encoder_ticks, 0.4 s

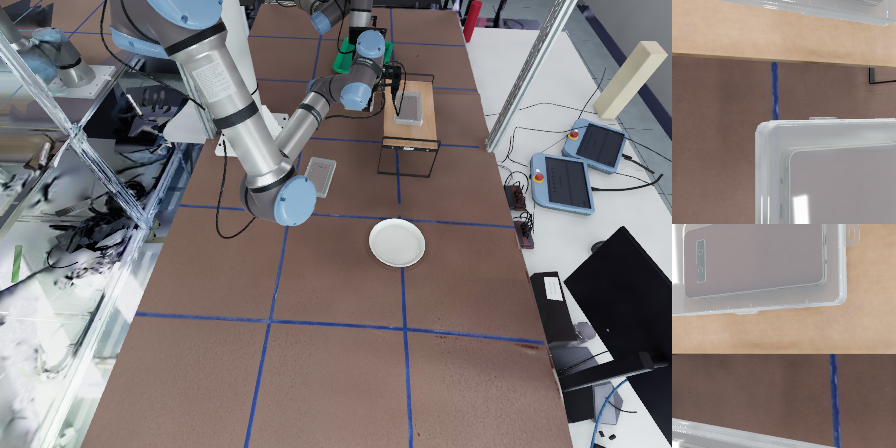R joints 42 -56 106 -74 127 77, 462 -67 234, 3 43 -90, -6 -90 -43, 50. L joints -39 -122 -109 -106 -127 -72, 414 74 232, -3 -43 -90, -4 -90 43, 49. Camera 418 -1109 991, -3 56 -83, 100 7 1
2531,1411,3253,1211,3493,2923,50,1599,663,805,847,597,1224,49

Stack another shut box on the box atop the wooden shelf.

2623,1528,3040,1285,3581,2869,49,1494,561,993,791,505,1275,49
